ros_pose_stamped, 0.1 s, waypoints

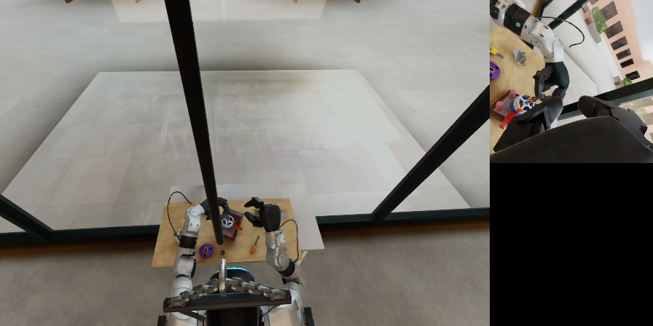R 316 -53 357, 43 86 -28, 58 -2 81, 19, tips -26 66 124, -25 91 122, -58 39 54. L 369 25 223, -41 -87 -28, 91 -41 -5, 8, tips 12 74 122, 10 85 121, 46 35 50. Camera -75 -17 1056, 66 -4 -75, -5 -100 1
right_pose: {position: {x: 0.3164, y: -0.0527, z: 0.3575}, orientation: {x: -0.392, y: -0.699, z: -0.598, w: 0.026}}
right_gripper: {position: 0.0188}
right_thumb: {thumb_x: -0.0257, thumb_y: 0.0655, thumb_z: 0.1241}
right_index: {index_x: -0.0251, index_y: 0.0913, index_z: 0.1218}
right_middle: {middle_x: -0.0577, middle_y: 0.0388, middle_z: 0.0535}
left_pose: {position: {x: 0.3688, y: 0.0248, z: 0.2227}, orientation: {x: 0.662, y: 0.446, z: -0.517, w: 0.308}}
left_gripper: {position: 0.0085}
left_thumb: {thumb_x: 0.0117, thumb_y: 0.0741, thumb_z: 0.1223}
left_index: {index_x: 0.0105, index_y: 0.0847, index_z: 0.1212}
left_middle: {middle_x: 0.0464, middle_y: 0.0350, middle_z: 0.0503}

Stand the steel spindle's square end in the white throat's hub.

right_pose: {position: {x: 0.3165, y: -0.0528, z: 0.3572}, orientation: {x: -0.392, y: -0.697, z: -0.600, w: 0.029}}
right_gripper: {position: 0.0244}
right_thumb: {thumb_x: -0.0255, thumb_y: 0.0665, thumb_z: 0.1239}
right_index: {index_x: -0.0247, index_y: 0.0903, index_z: 0.1214}
left_pose: {position: {x: 0.3682, y: 0.0242, z: 0.2170}, orientation: {x: 0.665, y: 0.444, z: -0.515, w: 0.308}}
left_gripper: {position: 0.0000}
left_index: {index_x: 0.0105, index_y: 0.0848, index_z: 0.1213}
